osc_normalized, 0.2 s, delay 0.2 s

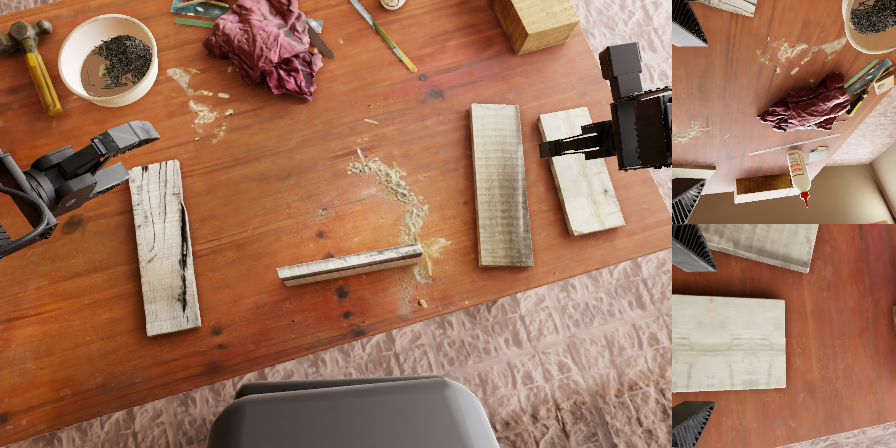R 525 -400 15, 31 5 -95, 16 -99 0, 108. L 445 267 201, 61 -54 -58, 18 -62 76, 108. Camera 150 -1 868, 27 2 -96, 0 -100 -2

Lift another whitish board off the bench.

[0.000, 0.001, -0.009, 0.000, 0.000, 0.000, -1.00, 0.000, 0.000, 0.000, 0.000, 0.000, 0.000, -1.00]
